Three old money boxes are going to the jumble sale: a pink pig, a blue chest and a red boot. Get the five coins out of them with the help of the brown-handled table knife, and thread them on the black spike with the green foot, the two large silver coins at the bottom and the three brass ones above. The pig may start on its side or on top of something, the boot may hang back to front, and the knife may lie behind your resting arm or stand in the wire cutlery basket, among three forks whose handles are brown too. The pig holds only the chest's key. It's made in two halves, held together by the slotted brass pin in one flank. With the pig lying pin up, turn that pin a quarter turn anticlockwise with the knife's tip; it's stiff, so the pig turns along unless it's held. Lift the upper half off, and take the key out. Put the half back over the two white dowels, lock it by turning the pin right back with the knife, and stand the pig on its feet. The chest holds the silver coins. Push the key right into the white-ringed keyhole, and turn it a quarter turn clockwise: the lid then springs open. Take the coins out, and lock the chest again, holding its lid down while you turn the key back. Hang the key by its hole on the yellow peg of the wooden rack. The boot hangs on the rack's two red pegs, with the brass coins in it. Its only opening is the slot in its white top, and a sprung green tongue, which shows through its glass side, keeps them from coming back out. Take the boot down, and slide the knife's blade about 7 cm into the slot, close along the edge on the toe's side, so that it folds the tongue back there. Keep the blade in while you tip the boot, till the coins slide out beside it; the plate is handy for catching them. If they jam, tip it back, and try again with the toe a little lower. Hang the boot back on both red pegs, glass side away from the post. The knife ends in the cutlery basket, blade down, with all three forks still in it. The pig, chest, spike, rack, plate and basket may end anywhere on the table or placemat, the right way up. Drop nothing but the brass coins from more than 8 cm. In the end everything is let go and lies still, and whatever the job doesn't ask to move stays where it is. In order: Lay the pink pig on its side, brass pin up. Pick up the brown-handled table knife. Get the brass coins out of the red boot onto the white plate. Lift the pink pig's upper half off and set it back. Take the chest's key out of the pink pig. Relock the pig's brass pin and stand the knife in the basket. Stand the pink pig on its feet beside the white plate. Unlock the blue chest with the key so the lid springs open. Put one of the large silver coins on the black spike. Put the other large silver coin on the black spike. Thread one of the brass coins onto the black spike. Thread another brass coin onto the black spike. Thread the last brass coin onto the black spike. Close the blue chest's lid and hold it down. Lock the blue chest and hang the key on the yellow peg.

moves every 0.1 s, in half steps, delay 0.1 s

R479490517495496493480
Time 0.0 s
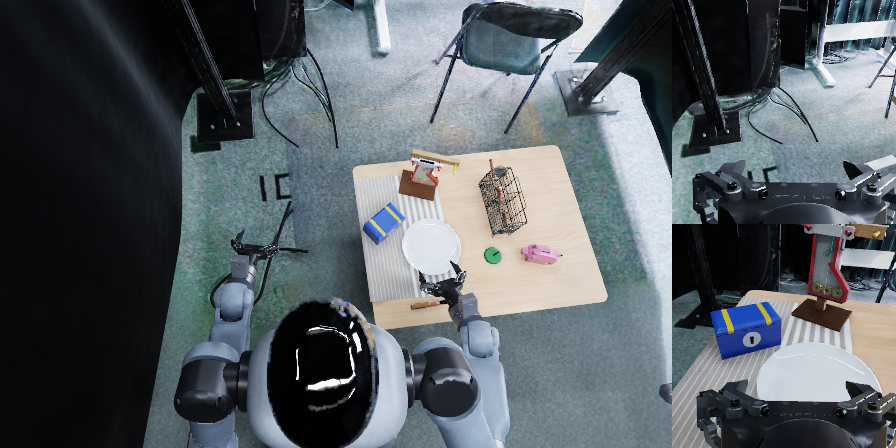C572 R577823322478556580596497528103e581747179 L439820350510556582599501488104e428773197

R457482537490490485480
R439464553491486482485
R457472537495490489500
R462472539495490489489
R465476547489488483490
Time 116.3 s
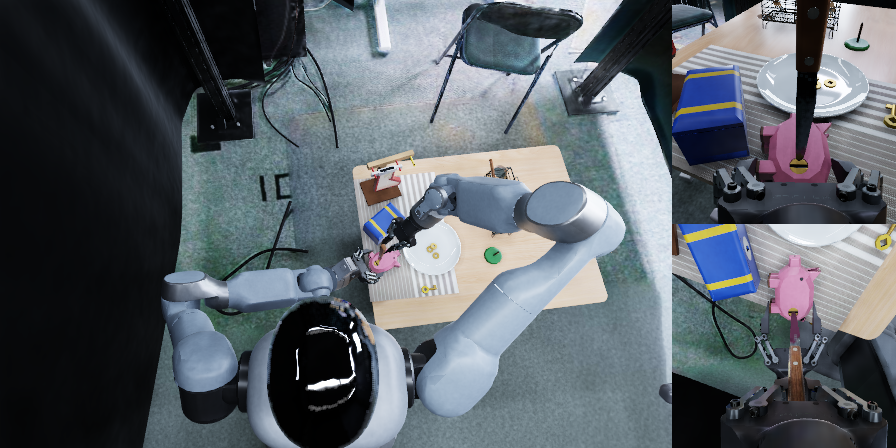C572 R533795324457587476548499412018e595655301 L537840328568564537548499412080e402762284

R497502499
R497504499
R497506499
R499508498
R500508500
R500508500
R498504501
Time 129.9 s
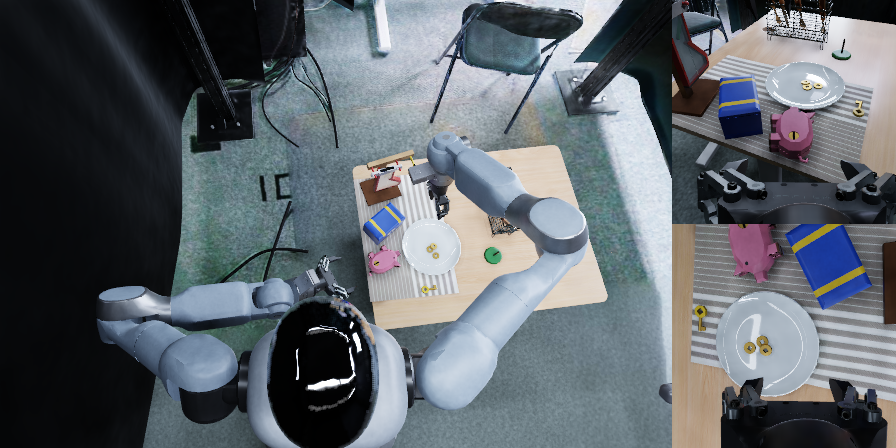C572 R576810360508598483478518596077e608693303 L512816314567564537548500412099e374744271

R424542429497522562510
R425542427500528558517
R424542425503532555513
R430544423507536553509
R437544420509538550500
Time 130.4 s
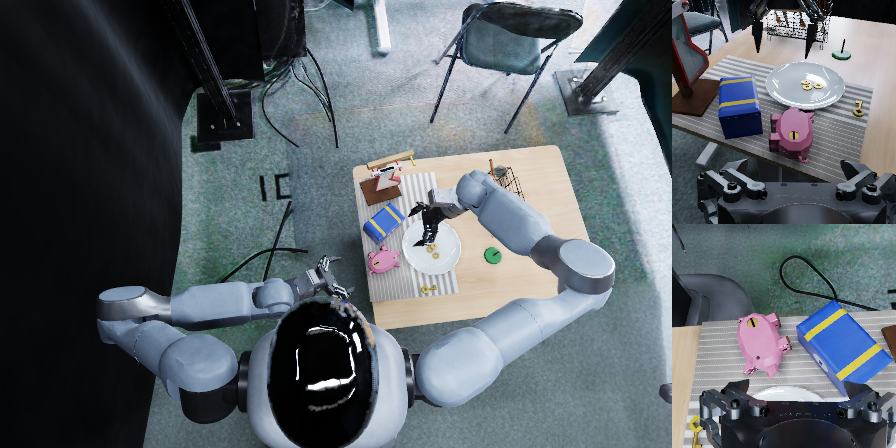C572 R556820344453588490495508600101e622703284 L512816314567564537548500412099e374744271

R454544419512542545500
R461542421514544544500e528526415
R485546420514548540500e520524427
R505548421515550537500
R509530447506528521500
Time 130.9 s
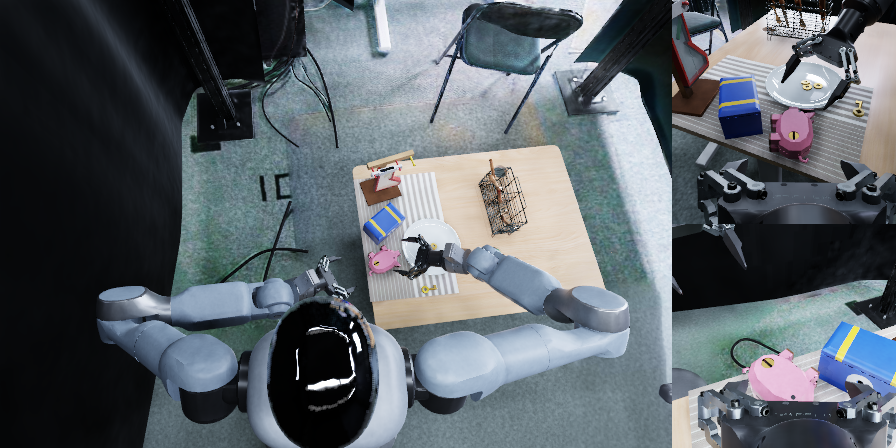C572 R547830329426561528534498594102e629709264 L512816314567564537548500412099e374744271

R507518469497508503500
R502494510
R501496502
hold
hold
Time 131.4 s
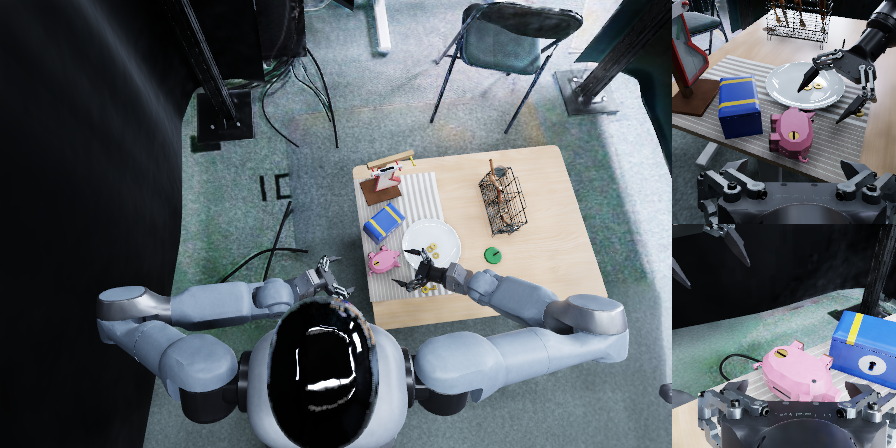C572 R548833323425557534541499591102e630712262 L512816314567564537548500412099e374744271

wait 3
R482516509
R468530517
R462532513
R475528512
R488516507
R488512507
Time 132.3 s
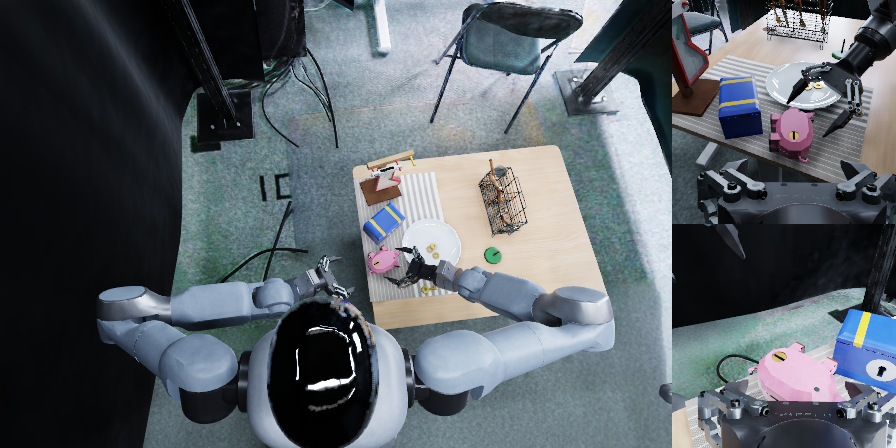C572 R541838326425557534541499591102e627717267 L512816314567564537548500412099e374744271

R488514507
R483514507
R487512505
R490512506
R490510506e496516500
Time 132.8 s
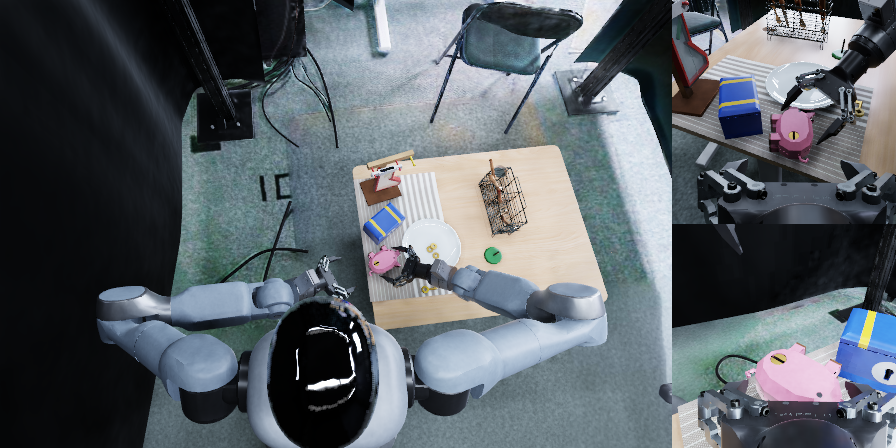C572 R538841328425557534541499591102e626719269 L512816314567564537548500412099e374744271

R490510506e497516497
R490510502
R494506500498498501460
R498504501498500501460
R501502502500500500460
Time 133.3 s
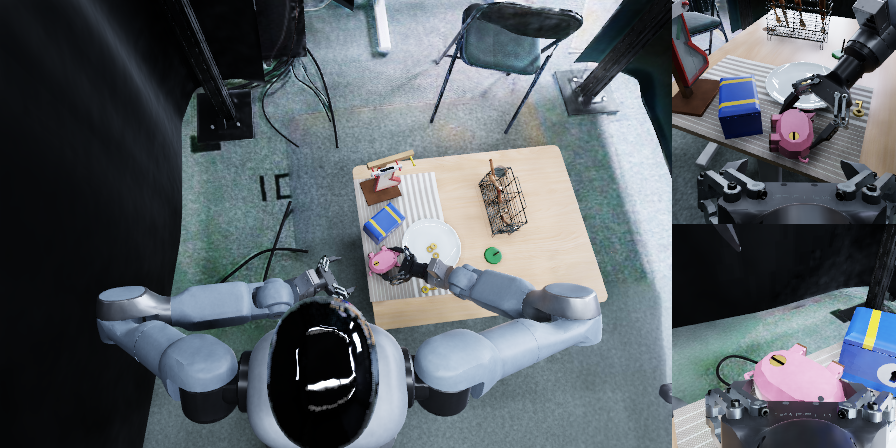C572 R536842328425557534541500591093e625722270 L512816314567564537548500412099e374744271

R498502501500500500460
R498502501500500500460
R498502501500500500460
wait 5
R502472499
R502444499
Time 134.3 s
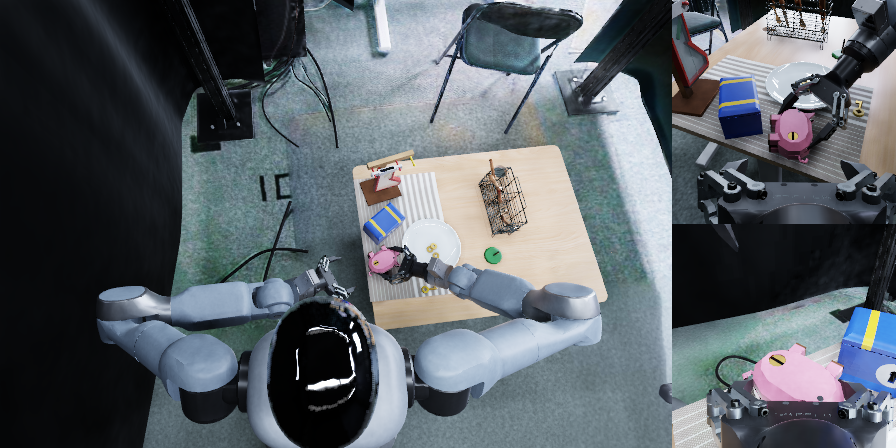C572 R537842328425558533541500591092e626719269 L512816314567564537548500412099e374744271

R506420500490490496490
R506412498478478489490
R539420501473468481490
R568438492467462477490
R608462484465464471490
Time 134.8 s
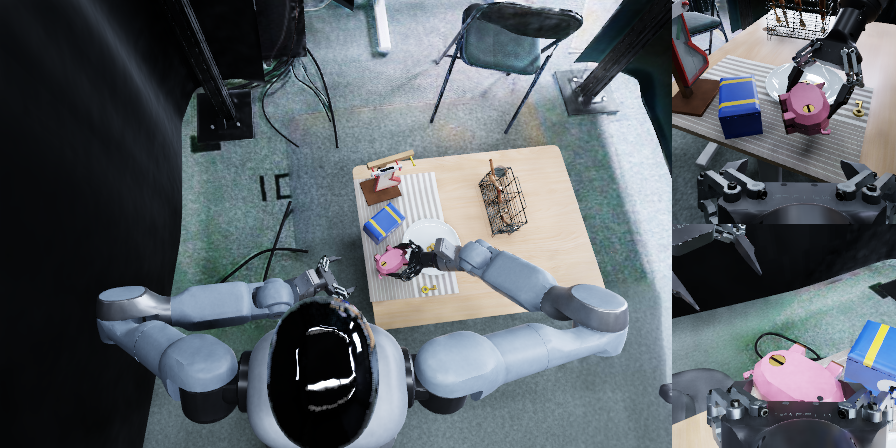C572 R545826322431572501520518596092e629709266 L512816314567564537548500412099e374744271

R627474483466466469490e495498519
R634486480466468464490e490508528
R630492480467470462490
R630496475468472459490
R630496475469476456490
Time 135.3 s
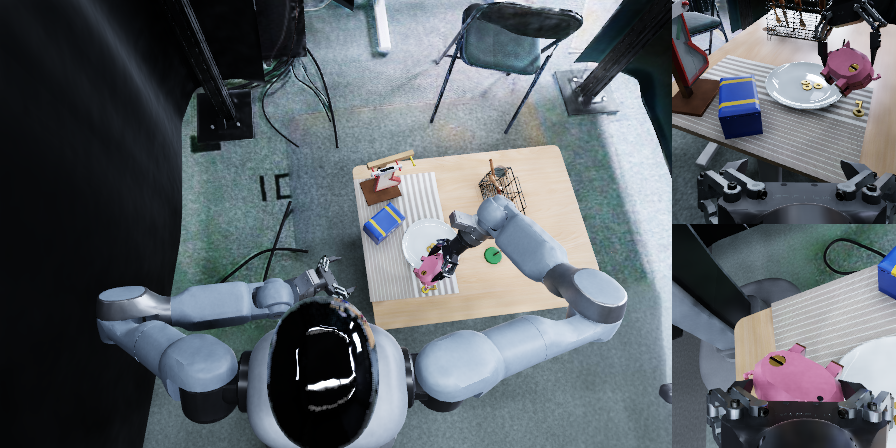C572 R576823315460583462503543590092e627708273 L512816314567564537548500412099e374744271

R632500470472480453490
R632502468473482450490
R625508467474486446490
R619514469477488443490
R590528477482492440490
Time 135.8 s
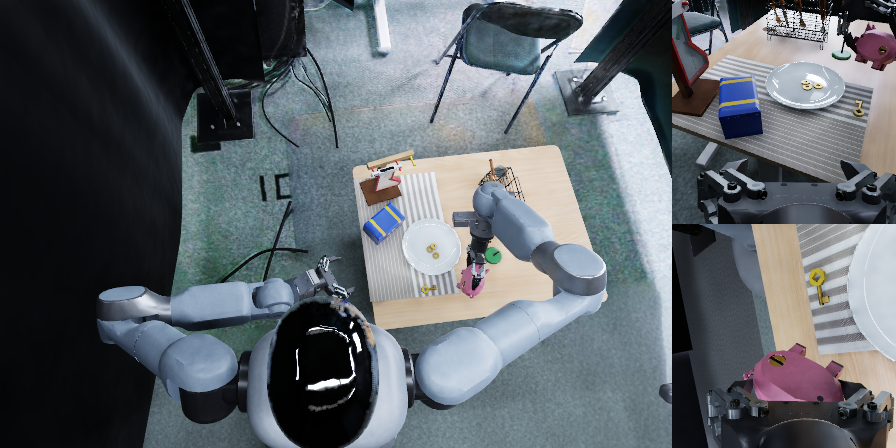C572 R609825306506578438513561578092e620709286 L512816314567564537548500412099e374744271

R562542483486498439490
R526556489490498465490e437538569
R512558493495500487490e450534546
R514530498
R508508499
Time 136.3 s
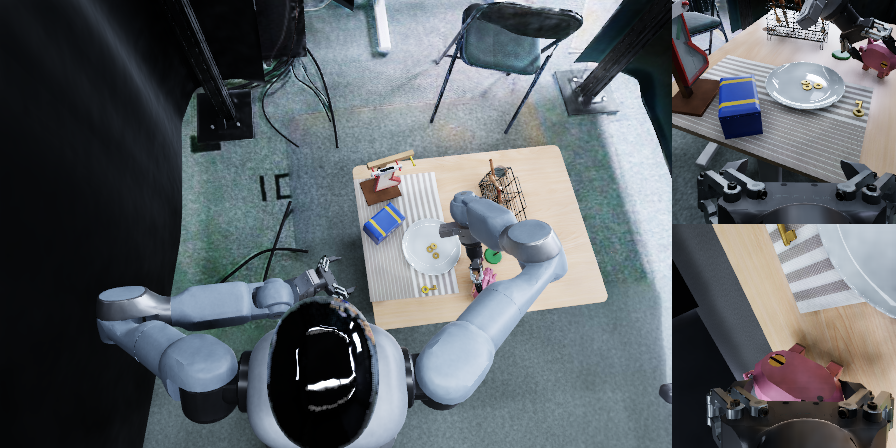C572 R620838304532566432531560574092e607714302 L512816314567564537548500412099e374744271

hold
hold
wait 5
Re486482519
Re468468539
R506496504e457462548
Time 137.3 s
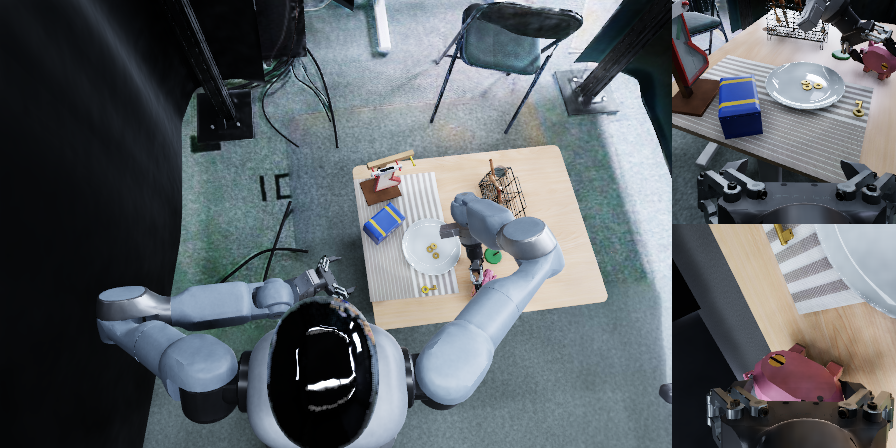C572 R619838303531566432532561573092e603713306 L512816314567564537548500412099e374744271

R508496503e452466546
R508496503e449472544
R507496501e444476542
R508496503e440480539
R509496501e440486537
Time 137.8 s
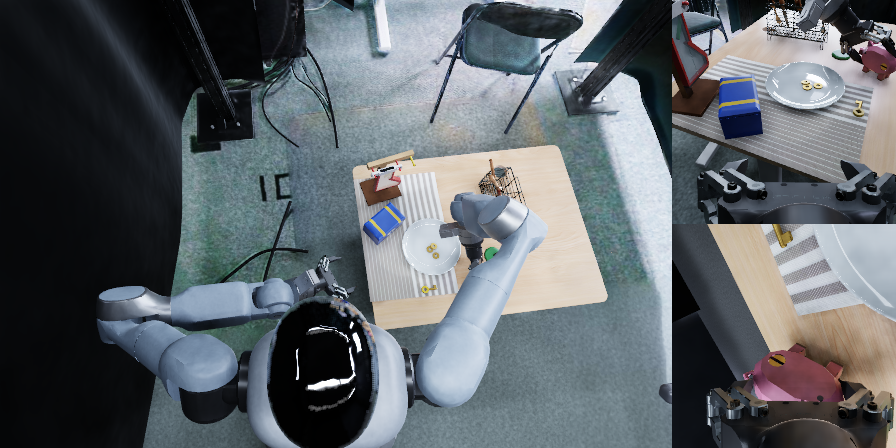C572 R619838303531567432532560573092e592706316 L512816314567564537548500412099e374744271

R507496501
R509496501
hold
hold
hold
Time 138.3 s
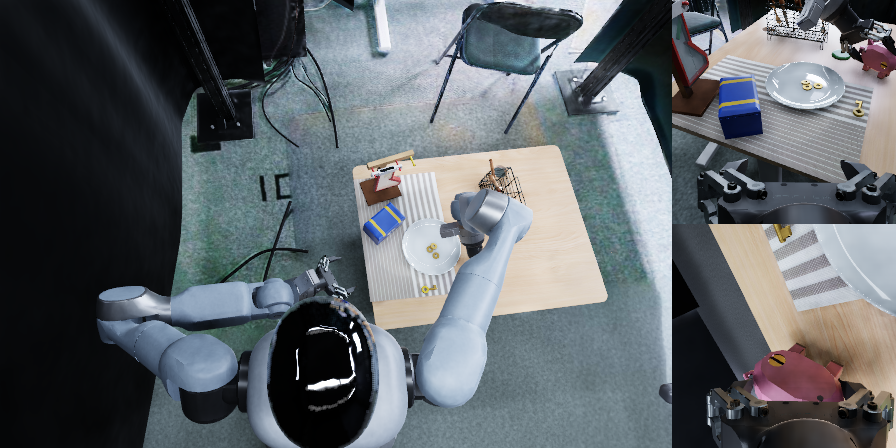C572 R620837304532566432532560573092e585705319 L512816314567564537548500412099e374744272

R499508498 L510502520499508498475
R499514498 L520506539499514498475
R499516498 L523508566502516499460
R499514503 L526512569502520499471
R499508503500500500514 L525512578502522499461
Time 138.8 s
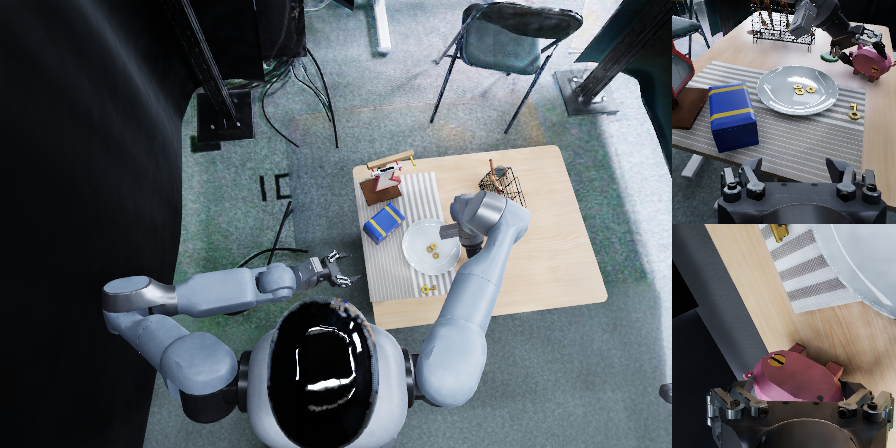C572 R620840303532566432532560573092e585707319 L518818322573563526536497407057e379743280

R496504502500500500512 L526514585503522501473
R496504502500498500510 L527514588504520498464
R496502502 L528516586504522498475
L526522591504524498474
L532520599503526497485
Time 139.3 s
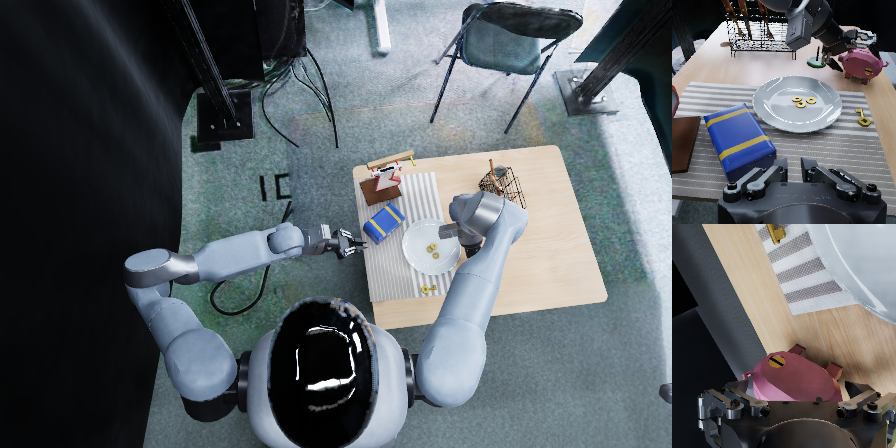C572 R620840303532566432532560573102e584707320 L526820338578561511516498401011e390742293

R487476527 L532526612503528497494
R474450554 L537528623504532494500e629512569
R437456552517510500487 L514522587504516498500e584512537
R408474529532520500487 L490516549
R383492487540532503481 L486510512
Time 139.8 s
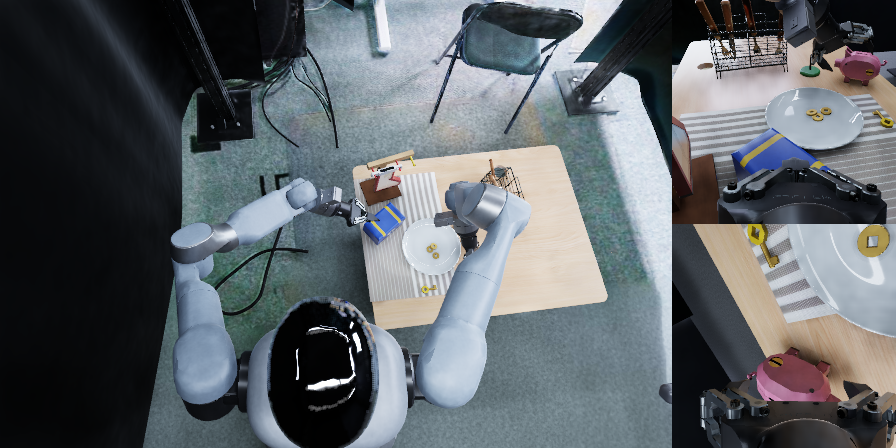C572 R612833312530571436536553577096e585699320 L535823359582557494493500400000e412743308

R376504470546538503488e555410460
R389506461547540505483e571426445
R405502463546538503488
R421502465549540504481
R422502467550540506487
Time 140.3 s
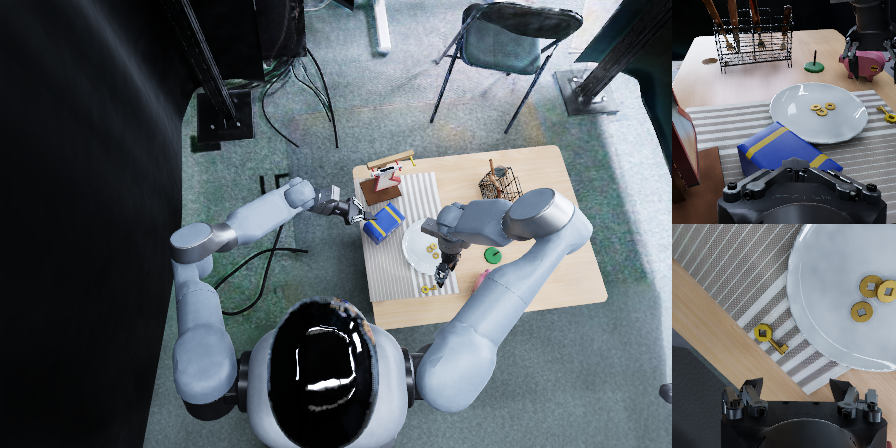C572 R586835309512595472566513574068e604683305 L534824360581558495494500400000e411743308

R433504469548542506486e563498431
R438504469546542507492e539506452
R450502473546544501483
R450506468542546502487
R450506466541548505487
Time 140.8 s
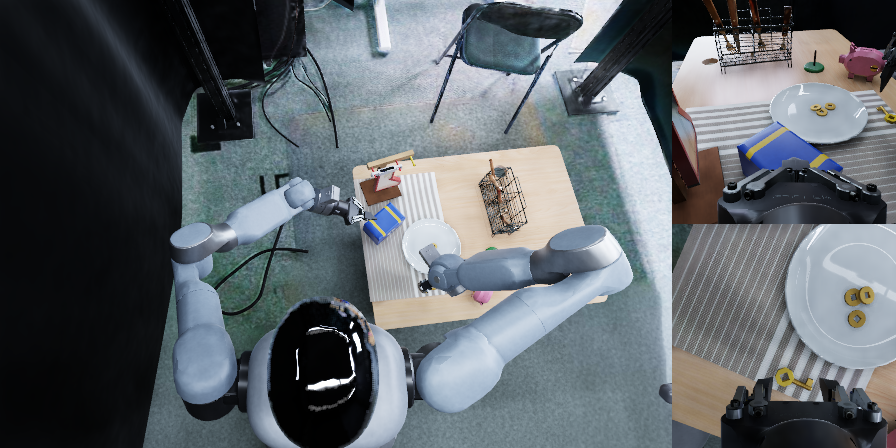C572 R573836307507599515590487542044e617689291 L534824360581558495494500400000e411743308

R456508470540550503493
R464508469536552503500
R467510472534552504500
R477512475532554504500
R482512477530554505500
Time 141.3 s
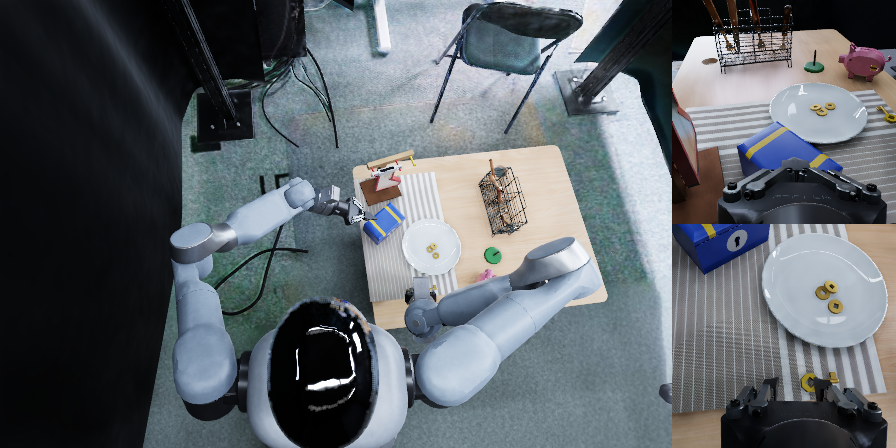C572 R566837303520588543598483488038e617711288 L534824360581558495494500400000e411743308

R500512483528558506500e493606462
R509512485525560507500e533612383
R532514483523564508500
R540514482521566509500
R531510485510540504500e522554347
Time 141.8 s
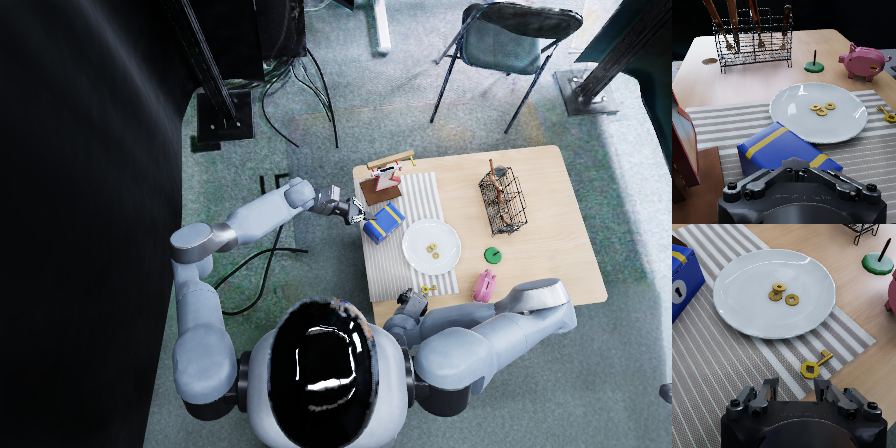C572 R567839302535580549583497444038e618734273 L534824360581558495494500400000e411743308

R525504488504524498500e510524414
R524502486500512496500e505496481
R509500494e504486526
R504500498e503484540
Re503484540
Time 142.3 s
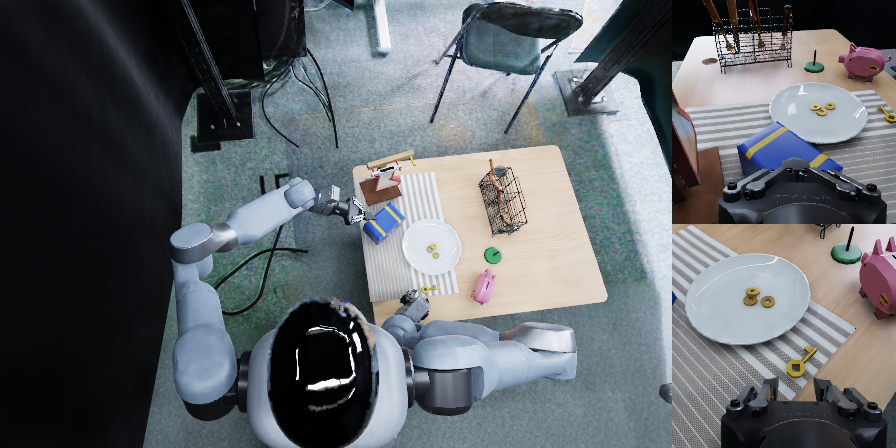C572 R570840300540579546575501434038e620742251 L534824360581558495494500400000e412743308

Re503484540
Re503484540
Re503484540
Re501484540
Re502484542
R512520513499500498500e492520447 L512506497
R520536522499498498500e492520443 L521510498
R524538512 L521508498
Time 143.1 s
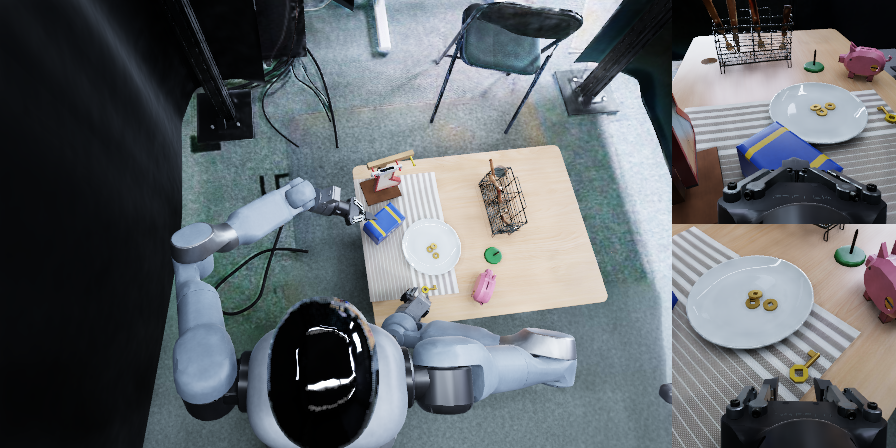C572 R572841302540579547575501434038e620743247 L536825359581558495493500400000e412744308

R519528514 L520510503
R510522515 L523514504
R507514512e495510476 L519510499
R502510506e492512469 L512510502
R498510496 L510510504
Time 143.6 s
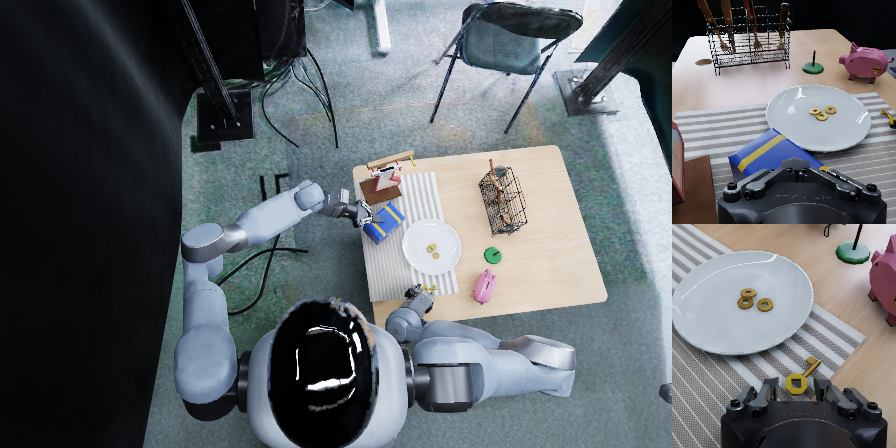C572 R576847305541579546575500434038e619745243 L541827359581558494493500400000e417746308

R497510497 L515508500
R496506502 L512506502
R496506500500498500462e494508479 L504508505
R497506499498498501462e493510473 L502510504
R497506493498500501473 L499514503
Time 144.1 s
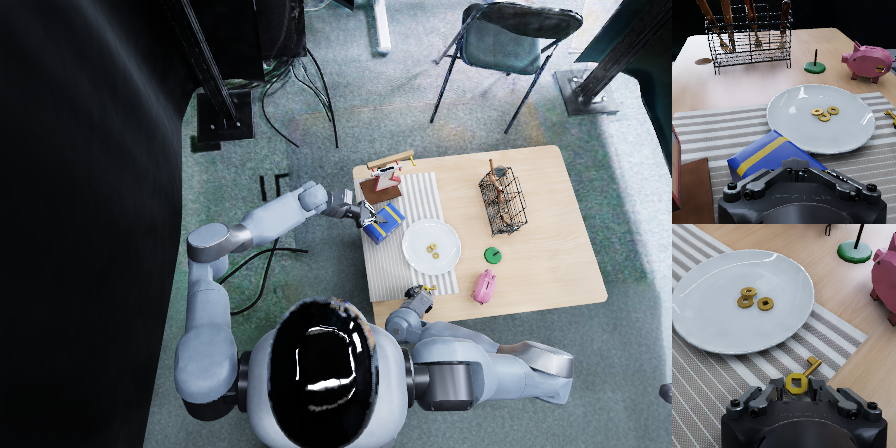C572 R576848306541578547576500435025e618746239 L544829359582558495493500400000e420747309

R497504493498502501477 L498512501
R495504493498500501477 L498508501
R496504495499500503477 L496508500
R496504495 L496508500
R496504495e496504491 L496508500
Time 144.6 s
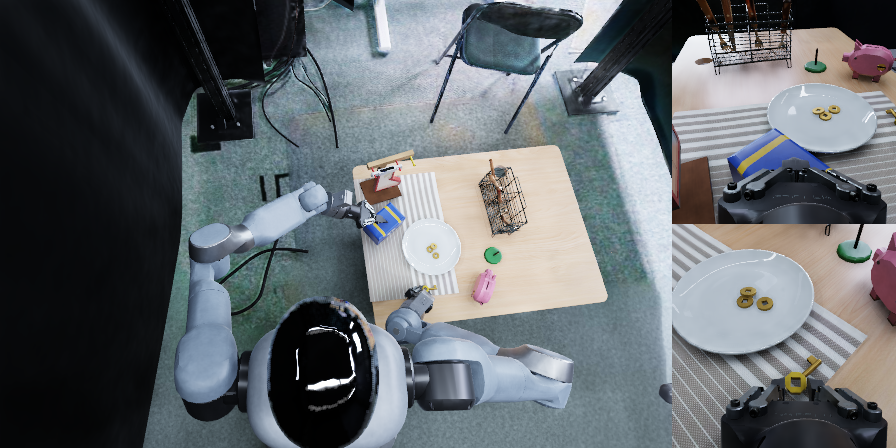C572 R576848306540578547576500435024e618747237 L544830359582557495493500400000e421747309

R496506495e494506491 L496508500
R495506493 L496508500
R495506493 L496508500
R496506495 L496508500
R496504495 L496506500
R496504495 L496508500
R496506495 L496508500
R496506495 L496508500
R496504495 L496508500
R494468496508490499490 L496506500
R493432499520482496490 L496508500
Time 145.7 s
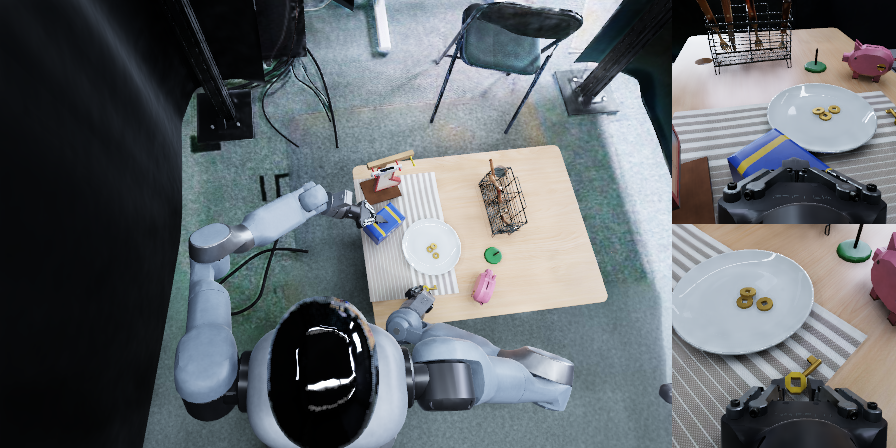C572 R576846306540577550577501436024e619745235 L544830359582557495493500400000e421747309

R489438500534468493490 L496508500
R488462503542458492490 L496508500
R496484495540454486490e507476454 L496508500
R499486503540456482490e498490453 L496508500
R499492507540458477490 L496508500
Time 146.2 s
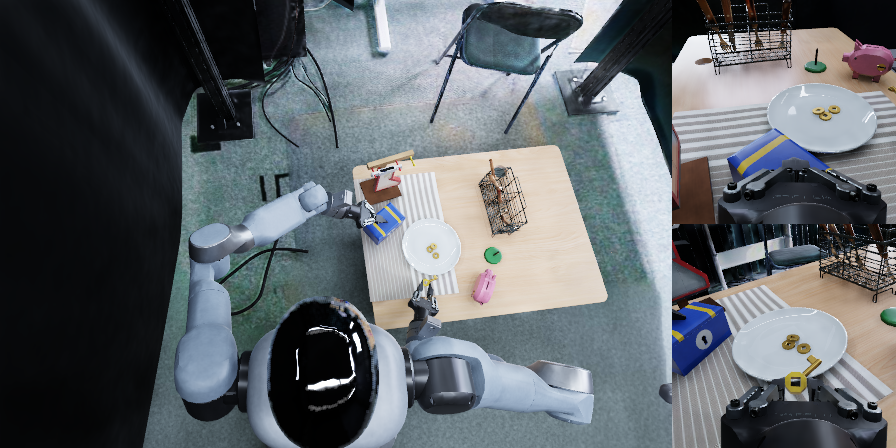C572 R573833310523551583594511467024e622737229 L544830359582557495493500400000e421747309

R494496513539456473490 L496508500
R497500519534456467490 L496508500
R496500523533458463490 L496508500
R496502527531460459490e462530433 L496508500
R501506523528464456490e471528466 L496508500
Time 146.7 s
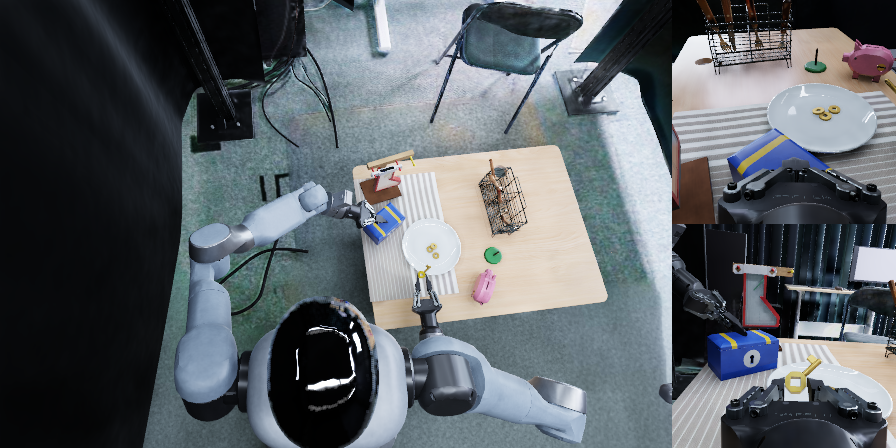C572 R568829316492517598599489509024e619741221 L544830359582557495493500400000e421747309

R500508528525466449490 L496508500
R496506534521468446490 L496508500
R493504537516474444490 L496508500
R491502536515476440490 L496508500
R489498537509480438490e526476537 L496508500
